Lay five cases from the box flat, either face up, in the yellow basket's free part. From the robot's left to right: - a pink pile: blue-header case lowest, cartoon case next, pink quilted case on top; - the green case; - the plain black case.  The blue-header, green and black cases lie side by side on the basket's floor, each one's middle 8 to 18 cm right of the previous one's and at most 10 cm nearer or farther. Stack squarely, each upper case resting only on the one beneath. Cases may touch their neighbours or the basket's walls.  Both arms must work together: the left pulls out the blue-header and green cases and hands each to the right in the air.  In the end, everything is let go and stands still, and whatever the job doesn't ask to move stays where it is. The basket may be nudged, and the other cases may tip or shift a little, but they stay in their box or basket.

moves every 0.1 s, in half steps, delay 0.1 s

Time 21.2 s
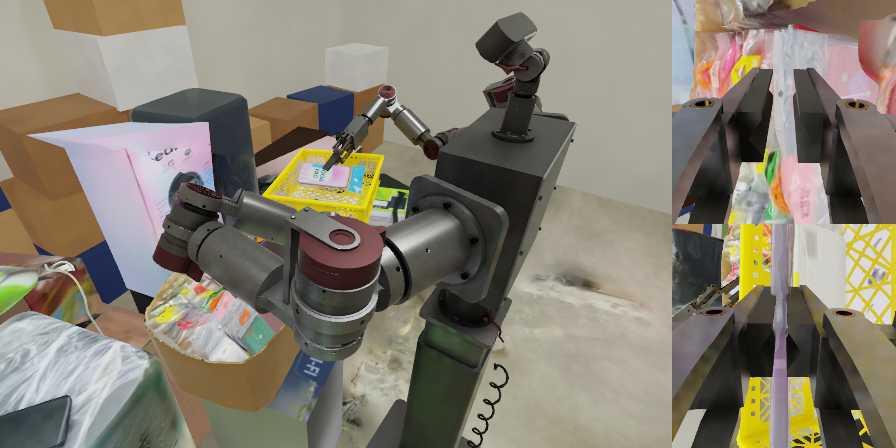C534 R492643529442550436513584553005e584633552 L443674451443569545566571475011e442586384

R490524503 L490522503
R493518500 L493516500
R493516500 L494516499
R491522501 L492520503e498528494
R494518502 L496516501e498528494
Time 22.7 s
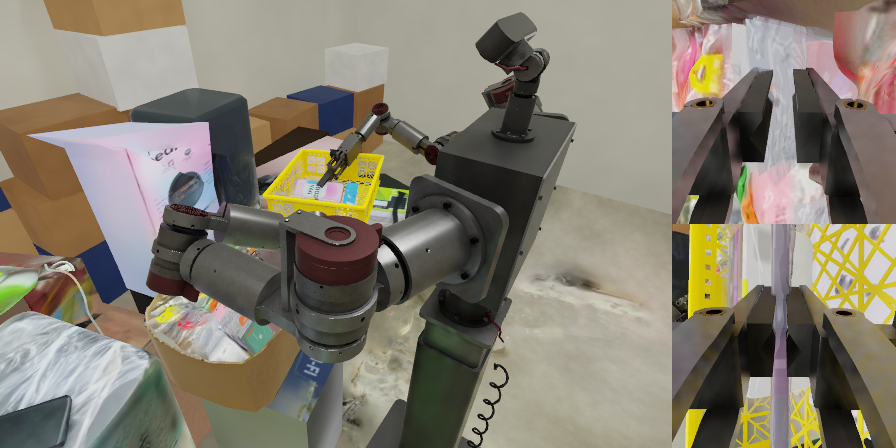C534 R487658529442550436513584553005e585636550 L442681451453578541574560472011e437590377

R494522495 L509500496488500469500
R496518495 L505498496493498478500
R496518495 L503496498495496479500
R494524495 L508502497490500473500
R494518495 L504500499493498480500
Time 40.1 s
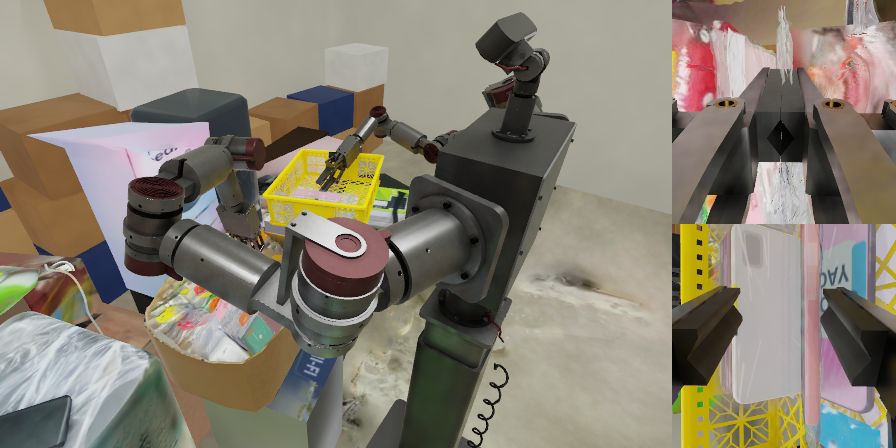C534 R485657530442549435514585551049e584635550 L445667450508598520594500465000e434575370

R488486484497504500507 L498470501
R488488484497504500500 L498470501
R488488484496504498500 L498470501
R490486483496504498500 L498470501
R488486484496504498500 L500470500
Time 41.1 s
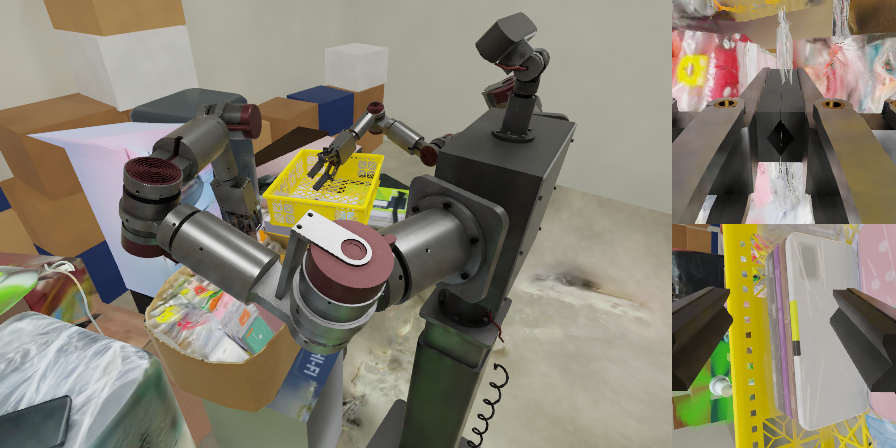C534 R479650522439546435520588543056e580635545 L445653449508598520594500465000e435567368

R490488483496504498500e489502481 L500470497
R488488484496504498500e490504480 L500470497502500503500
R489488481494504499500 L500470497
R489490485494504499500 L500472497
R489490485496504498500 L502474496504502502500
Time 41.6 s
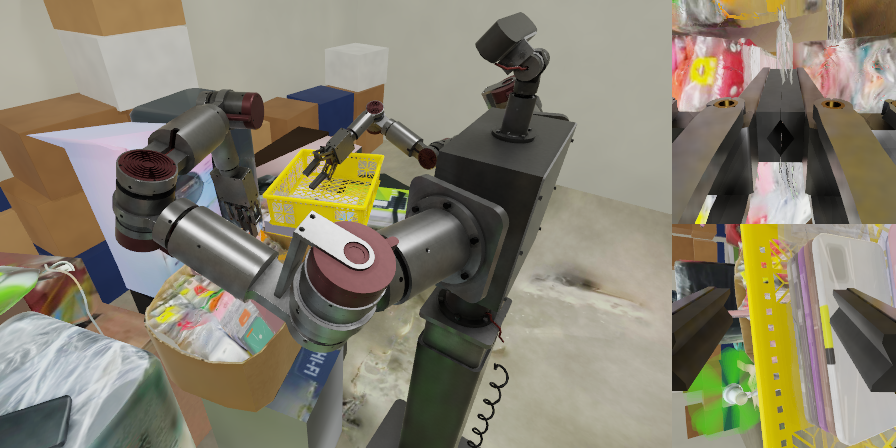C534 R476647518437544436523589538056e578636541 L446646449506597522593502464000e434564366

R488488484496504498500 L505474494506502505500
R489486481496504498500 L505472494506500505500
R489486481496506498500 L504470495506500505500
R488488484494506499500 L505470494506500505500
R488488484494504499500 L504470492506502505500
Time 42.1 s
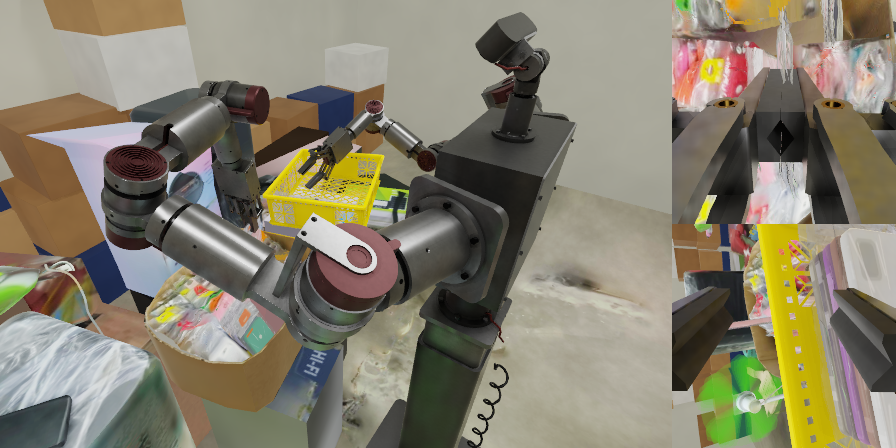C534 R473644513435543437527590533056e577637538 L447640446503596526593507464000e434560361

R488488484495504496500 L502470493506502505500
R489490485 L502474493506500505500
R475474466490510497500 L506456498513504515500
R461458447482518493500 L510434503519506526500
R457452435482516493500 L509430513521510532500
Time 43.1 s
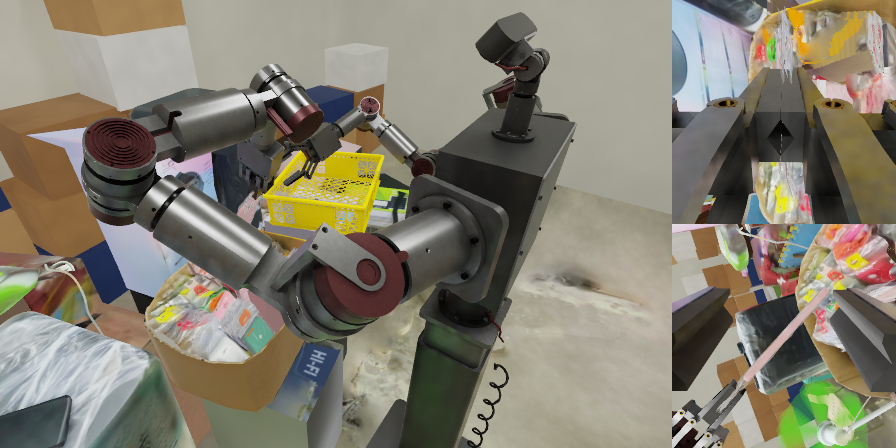C534 R456627491424536446543590499056e568636520 L451614450472580553577552463000e437549354

R457450435482516493500 L507442520518510531500
R456448433482518493500 L509442519519510533500
R456448433482518493500 L509442519519510533500e511494519
R456448433484516495500 L509442519518510534500e509500523
R465458446486512495500e479474478 L509458516513508525500
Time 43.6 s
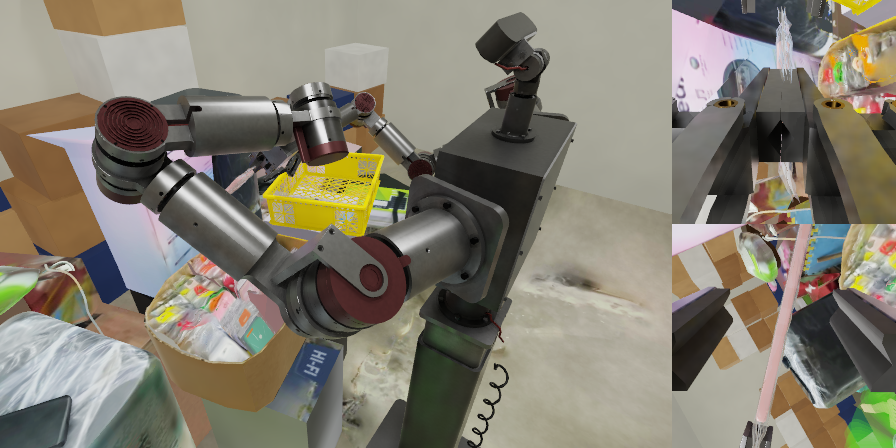C534 R444614475418533454547585476056e562631508 L453599455456559568555578469000e441544356

R475468459490508497500e485480493 L508468511510508517500
R485482483 L504482505504504509500
R496492495 L501494502
Le498508507
Le496508505
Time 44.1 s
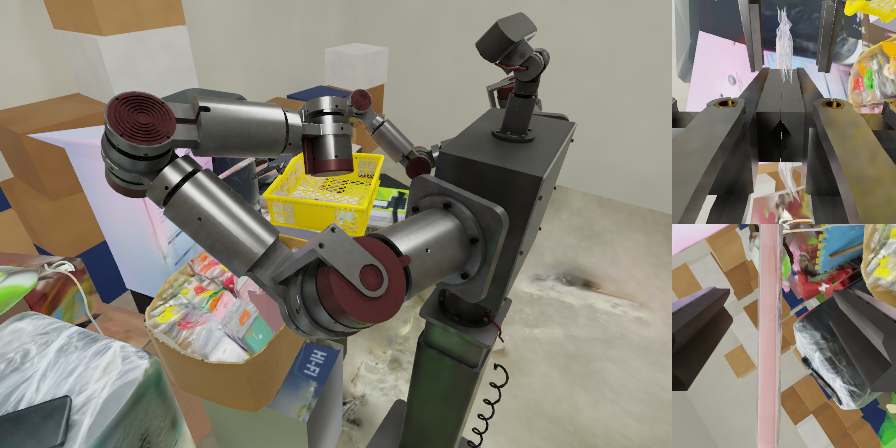C534 R441610470417532455548583470056e560627505 L454595456454552571548583470000e442544358

hold
hold
hold
hold
R500500500500500500460
R500502500500500500460
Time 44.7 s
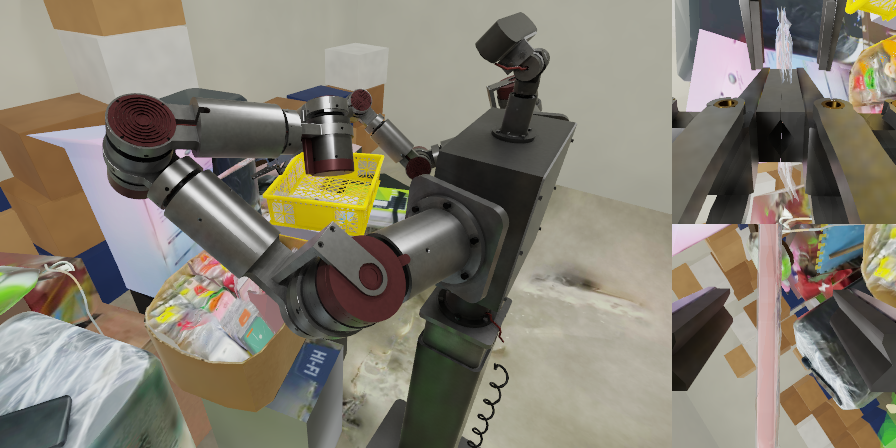C534 R441610470417532455548583470045e560627505 L454595456454553571548583470000e442545359

R500500500500500500460
R500500500500500500475
R500502500500500500491
R502502499502500499495
R500500500500500500495
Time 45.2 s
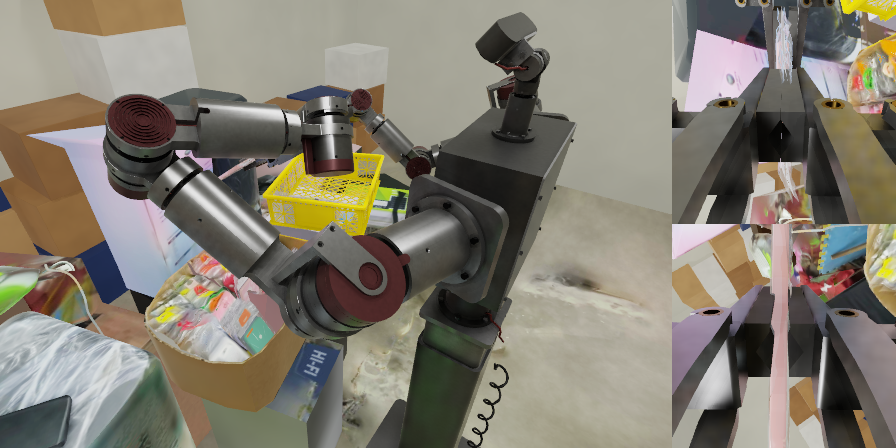C534 R441610471416532456547583470006e560627505 L454596456454553571548582469000e442545359

R500500500500500500495
L497500500501500502540
L500500500500500500540
L500502500500500500540
L500502500500500500540
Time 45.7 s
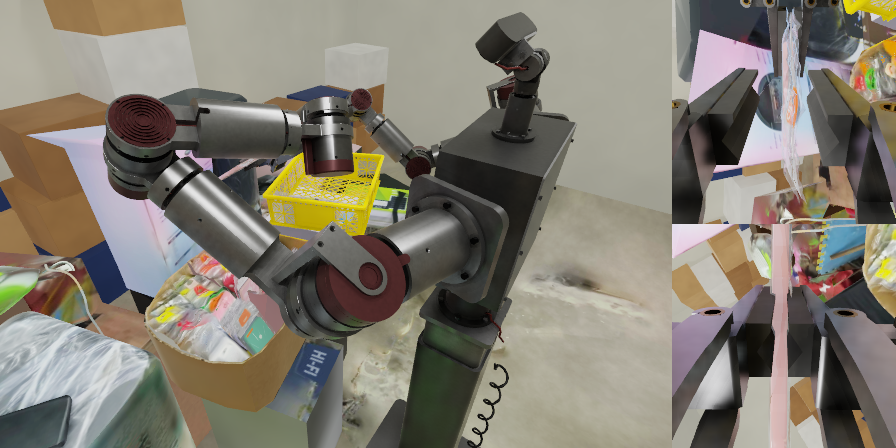C534 R441610471416532456547583470006e560627505 L454595456454552571547583470042e442545359

L500500500500500500540
L500500500500500500526
L500500500500500500510
hold
hold
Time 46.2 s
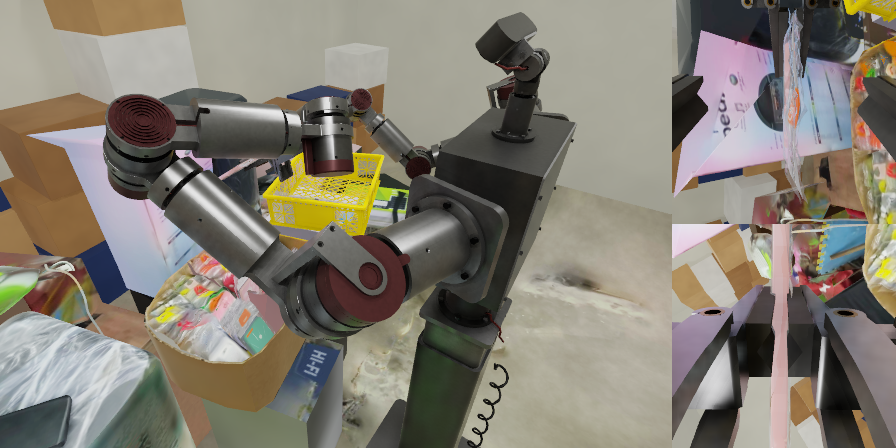C534 R441610470416532456547583470006e560627507 L454595456454552572547583470080e442545359

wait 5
R501504504e500500503
R503512515504498499496e501502509
R508524531510494497496e503502520
R514538549513492498496e504504532
R522544563516490498496e508510541
R530552575519488499496e511510549
R537554584522484499496e514510557
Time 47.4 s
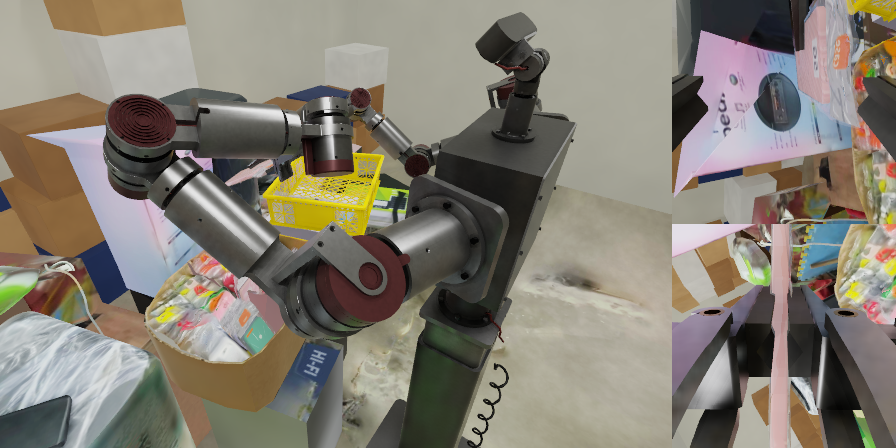C534 R446619482421539453550586488006e561628514 L454595456454552572547583470080e442545359

R546554590523482501496e516508563
R554548594521480502496e521508566
R562544596522478503496e525508568
R570536595522478506496e530506568
R575530592520476510495e533506565
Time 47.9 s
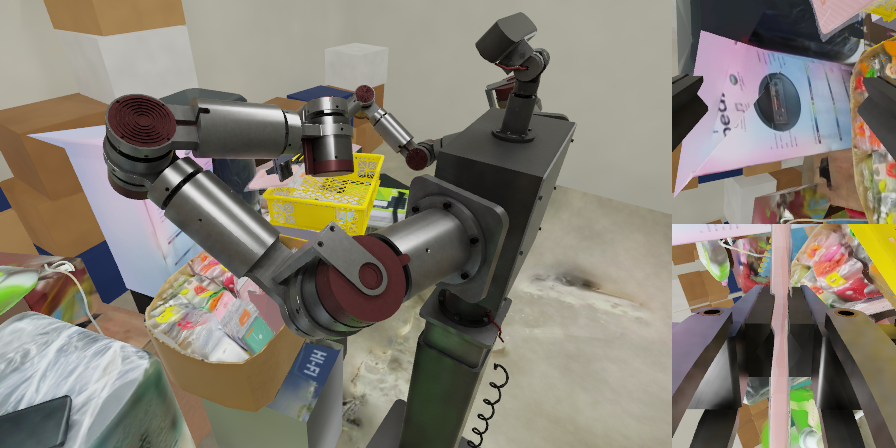C534 R461631504430547447546587518006e567630530 L454595456454552572547583470080e442545359

R578524587519476513495e536504563
R582516581518476511495e538502562
R582510574518476514495e536498560
R577502568516480515495e536498553
R571500557515482514495e535498544
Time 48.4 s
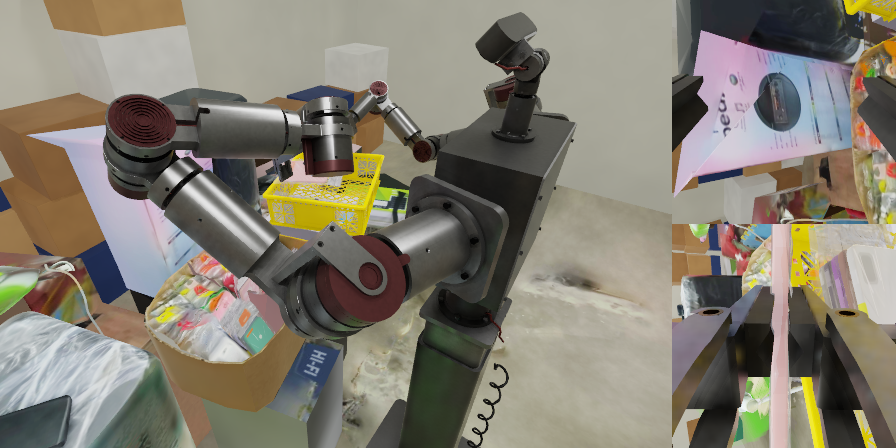C534 R481635523437548440526587542007e575630544 L454595456454552572547583470080e442545359

R563498548512484513495e531496539
R551496539510486510495e525496531
R538498529508490507495e519496523
R523498518504496505495e512498513
R510498507e505500504
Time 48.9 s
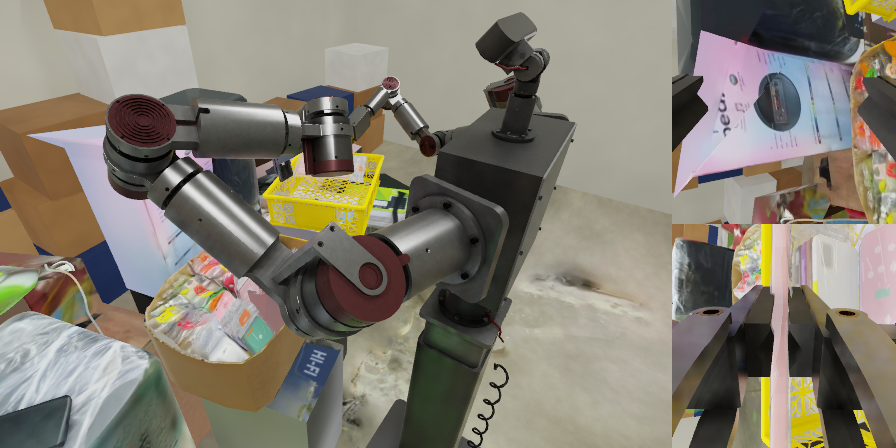C534 R493634532439548437513585551007e581630551 L454595456454552572547583470080e442545359

R503500500
hold
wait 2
L495544496491494494500e501506514
L483654480470480480500e505524548
L477770442445460469500e514548587
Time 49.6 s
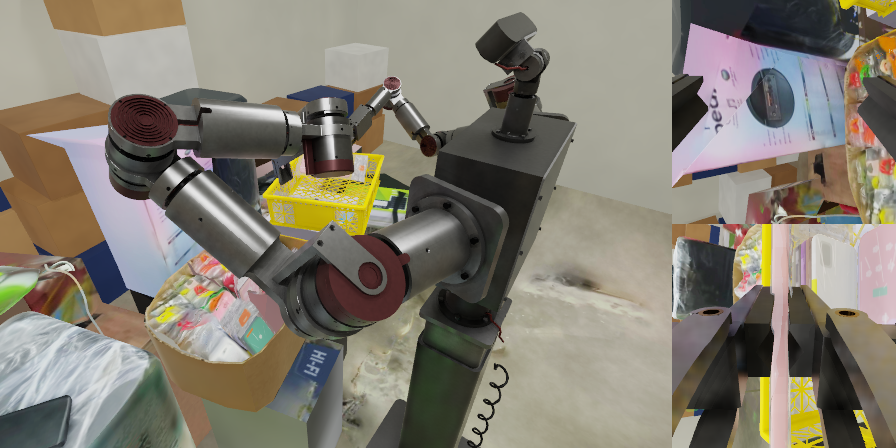C534 R493634532439548436513585551007e581630552 L452608455453561564555577467080e443548364

L482828387431446466500e524572611
L496700416457468482500e516550570
L499674397460468490500e519556563
L496688366456456490500e526568570
L503648382462468496500e523560555
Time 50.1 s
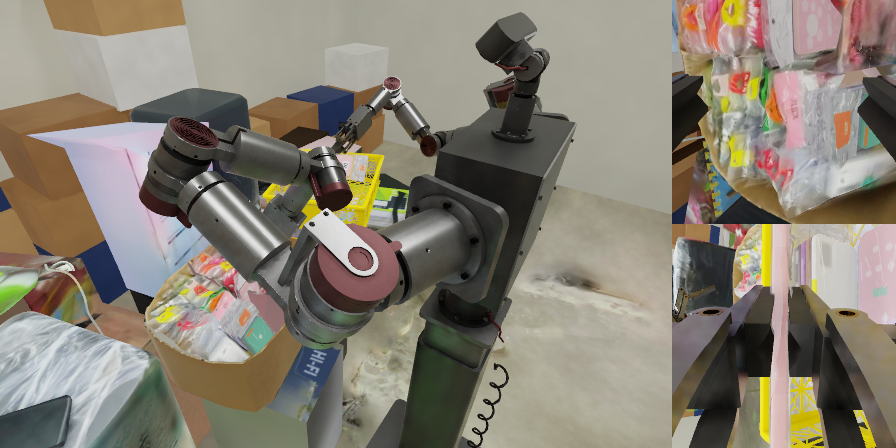C534 R493634532439548436513585551007e581630552 L448669427452587508581548467080e447559381

L503558450484490499500e511528525
L503512490
hold
hold
hold
R498512501 L492508496499500498460
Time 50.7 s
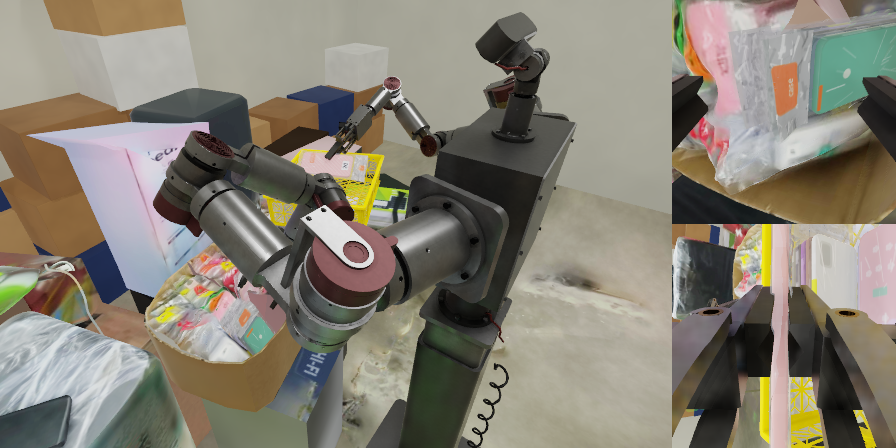C534 R493634532439548436513585551007e582630552 L449676421452588500583546468080e448566386

R494522502 L482514493498500497460
R496518501 L485510493500498497460
R498518501 L487514489500498497465
R496524501 L486518488498500497479
R496520501 L489516491498500497491
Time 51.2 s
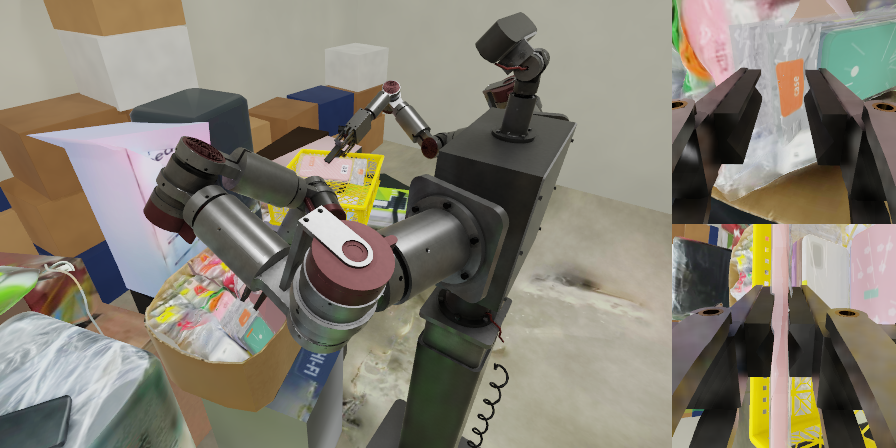C534 R492639533439548437513585551007e583632551 L445679419454589499584543468017e445568384

R496520501 L489518491e481524487
R491524501 L487522489499500496500e478528484
R493518500 L493518490
R493518500 L495516494
R491522501 L496520495498498497500
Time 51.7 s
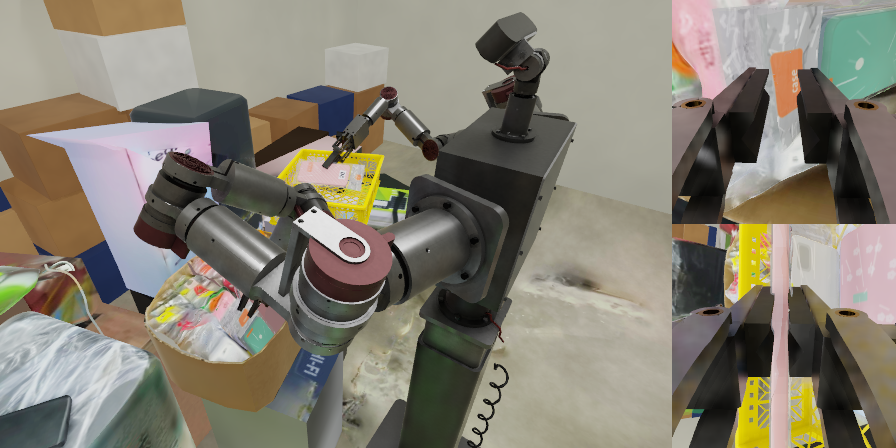C534 R491643533439547437513585551007e583633550 L443684417456590499585541467017e441572381

R494518502 L498516497
R494518499 L499510498
R493524500 L499510498e491520494
R497518500 L499508498e491520494
R496518498 L503508498
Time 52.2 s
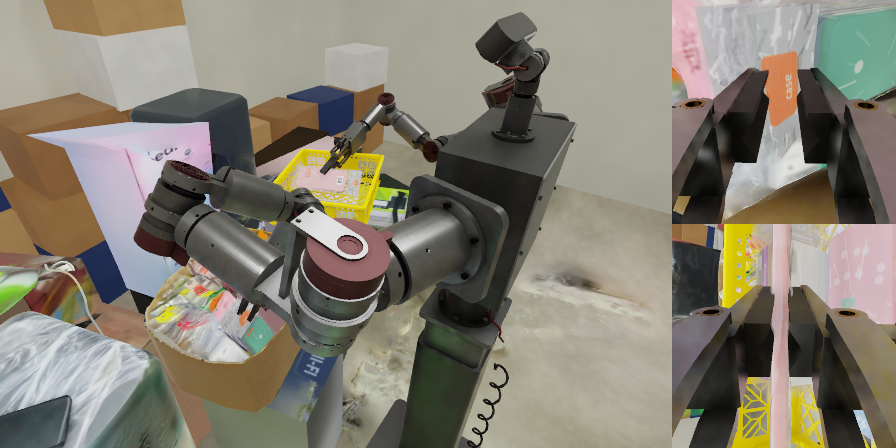C534 R489648533439548437513585551007e584634550 L442687417458591498586539468017e440575380

R492524496 L506506498
R495518496 L503504498
R496518495 L509500496495502486500
R495524496 L515498494490500470500
R496518498 L511498495493496478500
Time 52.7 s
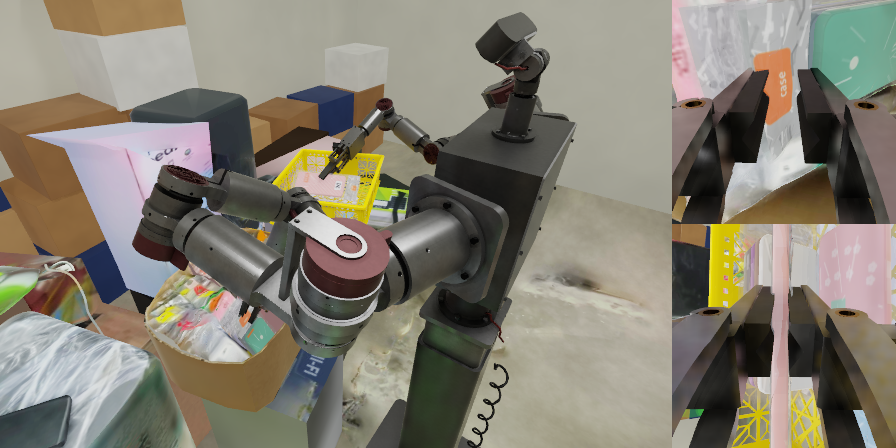C534 R488653532439547437513585551007e584636549 L444687416467594495589529464017e439575378

R495518496 L515494494493496478500
R492524496 L521492492488500469500
R496518495 L514494495492496479500
R495518494 L515494494503496480500
R492524493 L522494489508500474500
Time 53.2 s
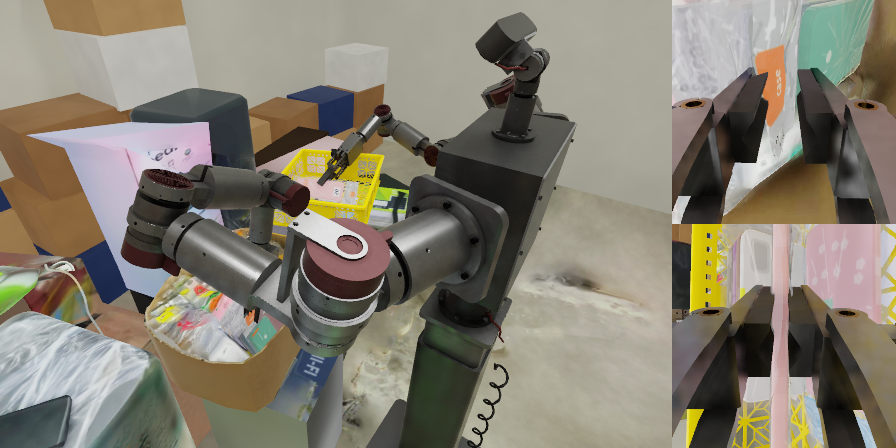C534 R486658532439547437513585551007e584637547 L448686415486599489593509464017e434575371

R495516494 L512496493506498481500
R496514495 L512498493507496480500
R495518496 L520498490510498473500
R496520495 L515502489511496467500
R496516495 L511504492511494467500
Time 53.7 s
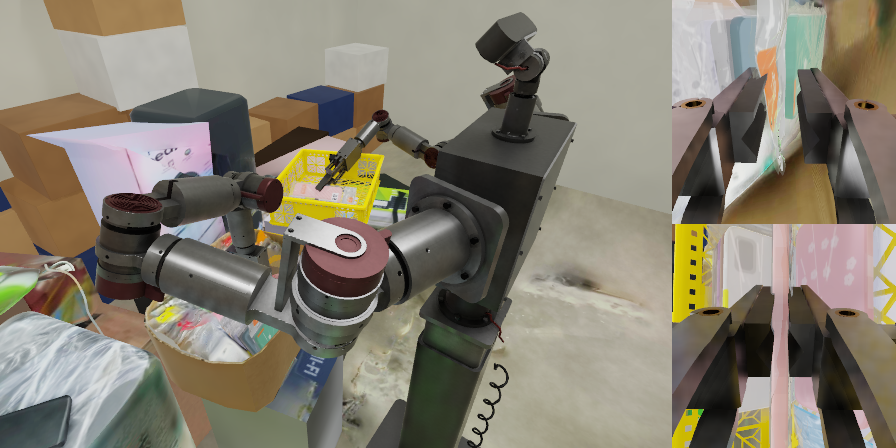C534 R485663530439547437513585551007e585638546 L453685412510599497592490463017e428578358

R498512497 L508508494509492469500
R498510497 L505510494508492467500
R499506498500500500540 L502506496503494480483
R502502499500500500540 L500504497501494494483
R502500499500498500532 L502500499500500500494
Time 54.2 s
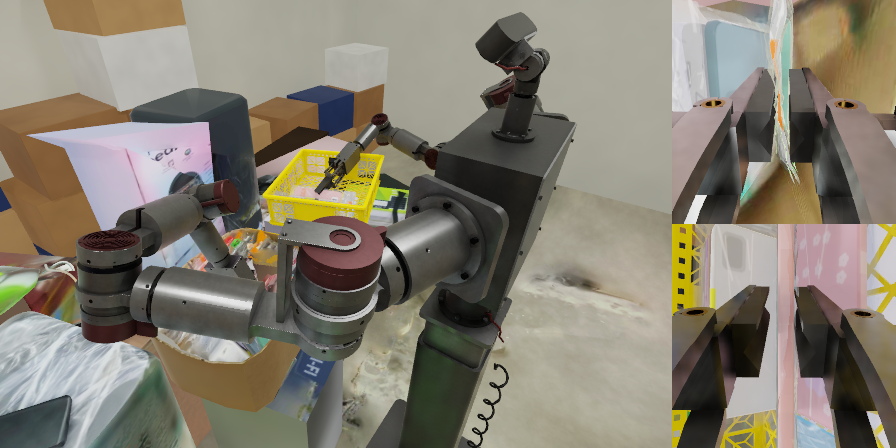C534 R485665530439548437513585551033e585638546 L454687412530595504590473465001e425583348

R500500500500498500513
hold
hold
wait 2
R504496505 L498488501
R507490510 L498476501
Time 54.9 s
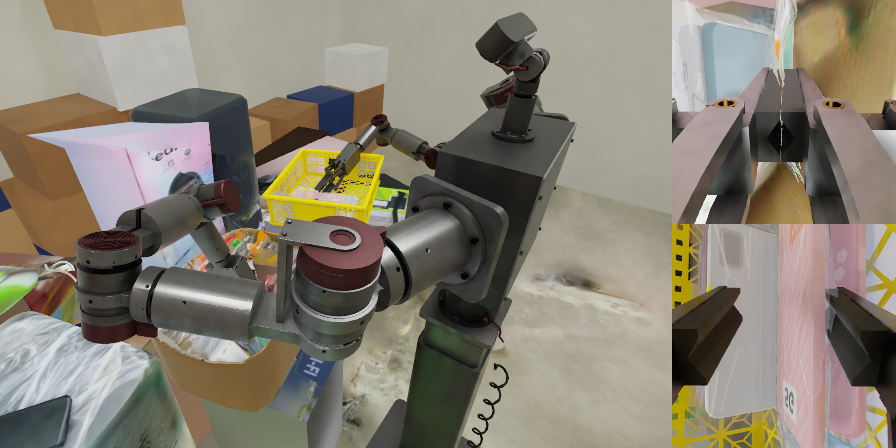C534 R485665530440547436513585551046e585638546 L454686411530595503590473465000e425582348

R509490513 L497472502
R508488514 L497472502
R507466512 L494434505
R505444511 L489398505
R490438490500502500511 L486384508
